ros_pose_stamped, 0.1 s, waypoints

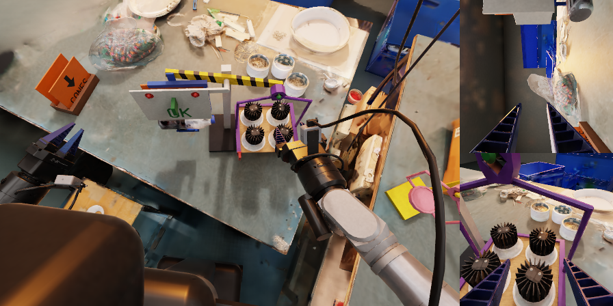R 465 -307 170, 89 32 -32, 35 -94 3, 71. L 367 273 219, 91 -42 -1, -1 0 -100, 36. Camera 146 -165 762, 35 4 -94, 11 -99 0
right_pose: {position: {x: 0.4647, y: -0.3069, z: 0.1704}, orientation: {x: -0.797, y: -0.154, z: -0.577, w: 0.091}}
right_gripper: {position: 0.0714}
left_pose: {position: {x: 0.3666, y: 0.2731, z: 0.2186}, orientation: {x: -0.382, y: 0.598, z: -0.593, w: 0.380}}
left_gripper: {position: 0.0358}

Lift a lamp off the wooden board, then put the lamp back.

right_pose: {position: {x: 0.4680, y: -0.3033, z: 0.1465}, orientation: {x: -0.795, y: -0.152, z: -0.580, w: 0.090}}
right_gripper: {position: 0.0719}
left_pose: {position: {x: 0.3672, y: 0.2727, z: 0.2181}, orientation: {x: -0.380, y: 0.600, z: -0.595, w: 0.376}}
left_gripper: {position: 0.0361}
